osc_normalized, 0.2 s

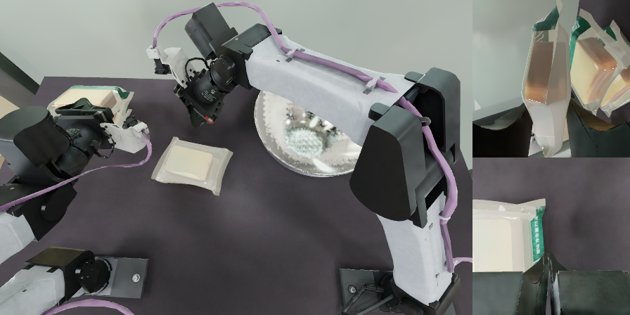R 337 124 96, -5 69 -72, 95 -20 -25, 0. L 331 343 151, 93 4 -36, -36 0 -93, 32. Camera 54 1 555, 39 4 -92, 4 -100 -3

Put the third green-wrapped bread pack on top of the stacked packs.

[0.000, 0.000, 0.000, 0.000, 0.000, 0.000, 1.00, 0.104, 0.144, -0.027, -0.007, 0.018, -0.012, 0.31]
